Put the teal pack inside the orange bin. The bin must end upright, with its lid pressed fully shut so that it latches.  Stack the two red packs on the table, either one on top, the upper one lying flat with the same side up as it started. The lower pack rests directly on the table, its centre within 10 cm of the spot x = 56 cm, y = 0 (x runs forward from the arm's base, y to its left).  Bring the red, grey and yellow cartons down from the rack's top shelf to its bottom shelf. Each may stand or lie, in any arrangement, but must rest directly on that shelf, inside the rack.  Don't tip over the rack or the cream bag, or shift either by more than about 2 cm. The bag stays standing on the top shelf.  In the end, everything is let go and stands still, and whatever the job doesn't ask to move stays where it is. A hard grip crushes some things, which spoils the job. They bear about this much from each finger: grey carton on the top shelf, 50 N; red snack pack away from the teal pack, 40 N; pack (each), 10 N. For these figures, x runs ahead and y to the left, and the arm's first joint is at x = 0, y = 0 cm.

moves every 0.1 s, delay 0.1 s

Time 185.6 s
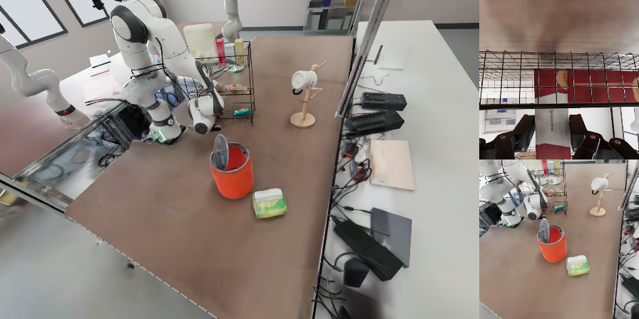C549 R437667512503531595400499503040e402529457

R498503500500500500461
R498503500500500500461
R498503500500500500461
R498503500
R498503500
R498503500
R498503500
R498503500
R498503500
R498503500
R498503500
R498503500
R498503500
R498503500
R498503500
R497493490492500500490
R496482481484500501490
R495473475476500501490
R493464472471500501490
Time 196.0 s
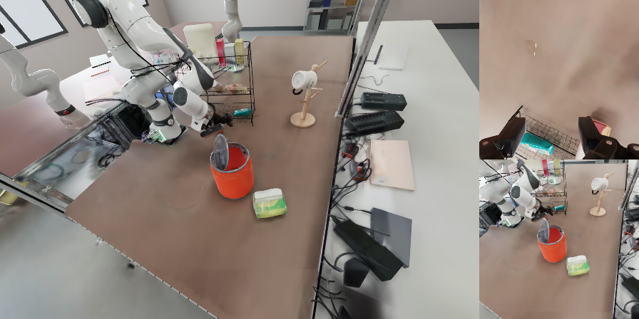C549 R461660446531584544407537494064e372518467

R468477510511503520500
R475480506509502518500
R485485501506502513500
R488487499505502511500
R490488498505502510500
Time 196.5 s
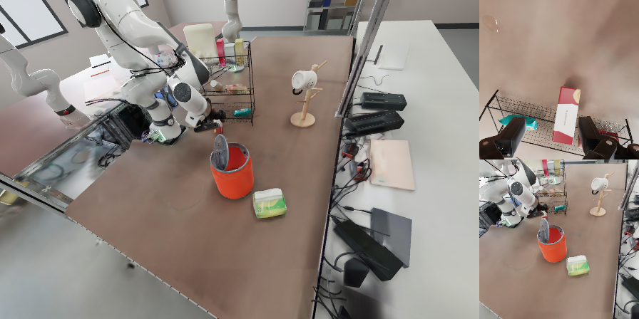C549 R449653452511582555401515497064e367517469

R490489498504502510500
R491489496504502509500
R492490496503502509500
R493490496503502509500
R493490496503502508500
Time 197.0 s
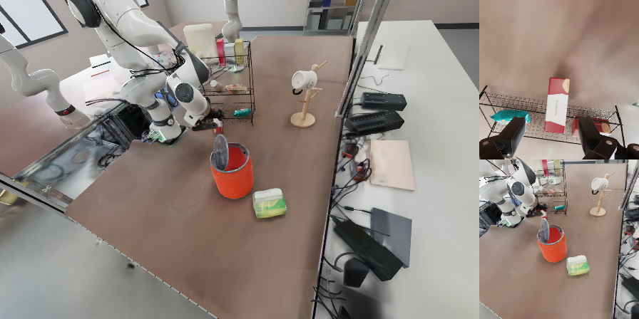C549 R445651455505580559400507498064e367517469

R494490495503502508500
R496492493502502506500
R498494492501501505500
R499495492500501504500
R500495492500501504500
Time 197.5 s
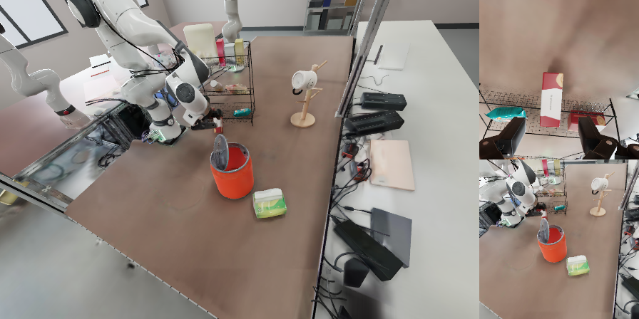C549 R443649456501579561400503498064e367517469

R501495492500502504500
R501495492500502504500
R501496492500501503500
R501498494
R501501497
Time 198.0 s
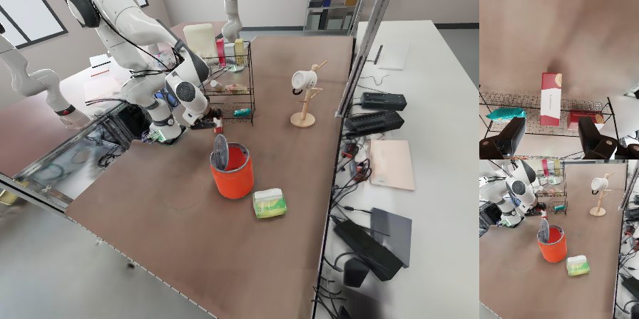C549 R443648454500579561400501499064e367517469

R501503499
R500503500
R500502501
hold
hold
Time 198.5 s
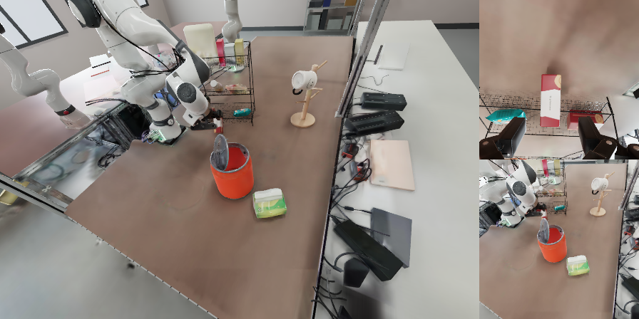C549 R443648453499579561400499499064e368518468

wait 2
R502509512496501500500
R503519523492503500500
R503521524491503500500
R504525532489504499500
R504526534487506498500
R503520528489506497500
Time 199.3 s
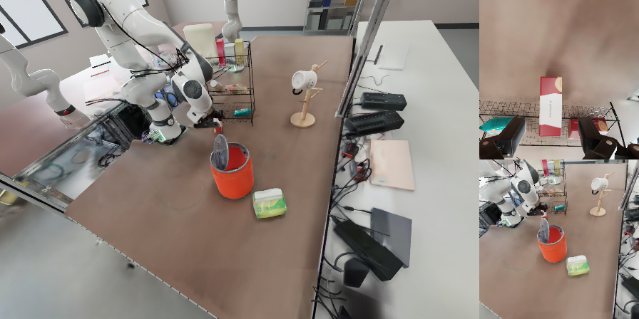C549 R444654458497582557400497499064e368518469

R501521527490505497500
R500520523491505497500
R500518518492505497500
R499518515494505498500
R500517511496504498500
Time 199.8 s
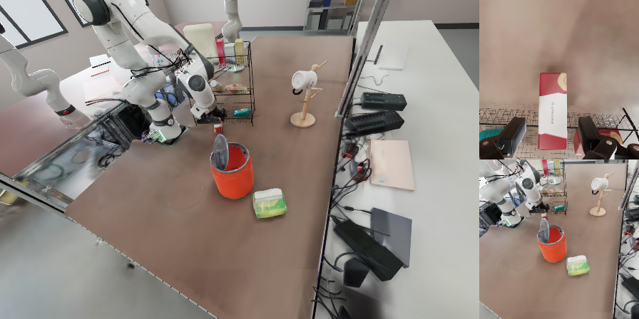C549 R445662469499588547400497502064e368517473

R500516508497504498500
R500514505498503498500
R500514504498503498500
R500514504498502498500
R500514505498502498500
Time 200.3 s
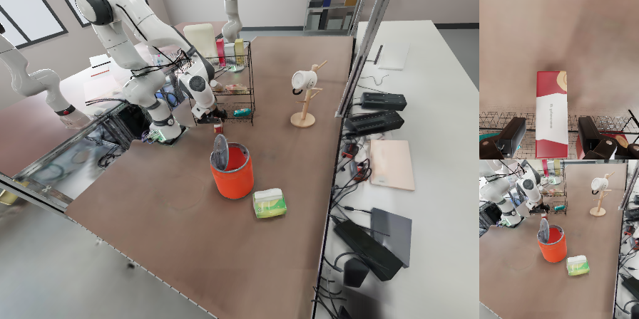C549 R445666472500589546400498504064e369517473

R500514505498501498500
R500515505498501498500
R500513503498501497500
R499511501498501497500
R498508500498501497500
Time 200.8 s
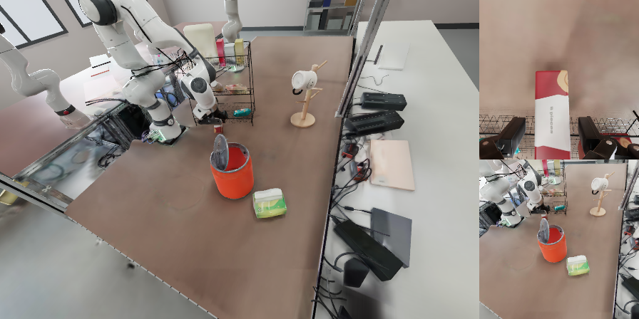C549 R445669474500589545400497505064e372518472

R498507499498500497500
R499506499498500497500
R499505500498500497460
R498505500499500498460
R498503500499500499460
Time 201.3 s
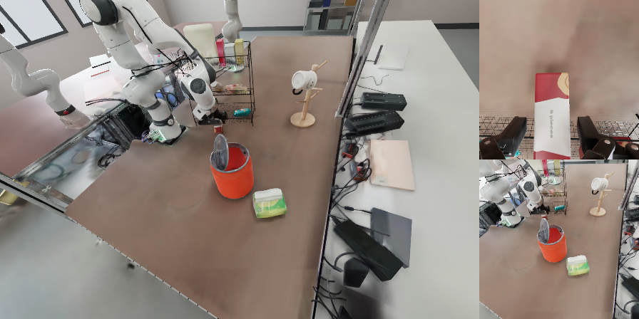C549 R445670474501590544400499505058e372518472

R499501500500500499460
R500500500500500500460
R501499500500500500460
R499499501500500500462
R499499501500500500462
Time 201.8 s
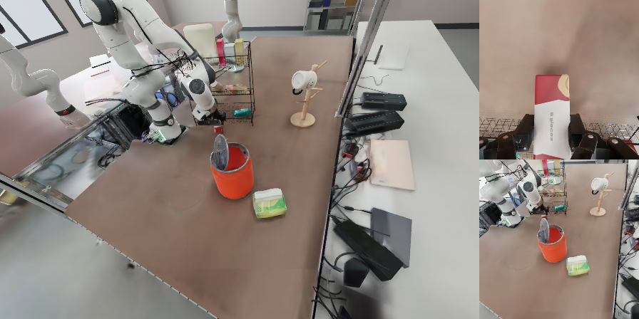C549 R445671473502590544400500505038e372518472

R499499501500500500462
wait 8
R500486495
R500473489501501500490
R506465478507506500490
R511461466514511499490
R518464456518515497490
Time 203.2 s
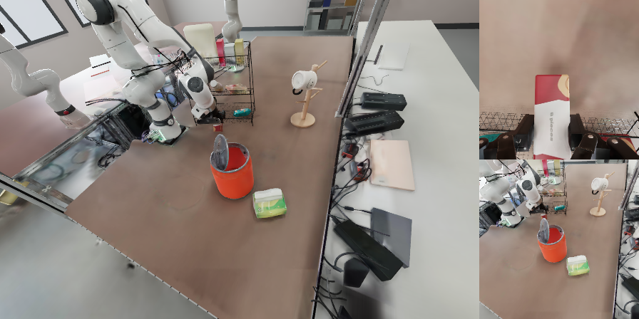C549 R446666472504588546400501507038e369517473

R523469451519516495490
R520480462515512496490
R527490465507508492490
R533498467500505488490
R530501472497503489490
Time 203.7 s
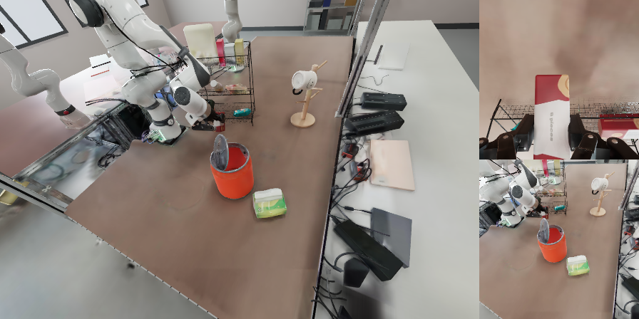C549 R451657460518580557403505523038e367517470

R531506470492501487490
R533509468487500485490
R536511467484500483490
R537513469482500483490
R535514470481499483490
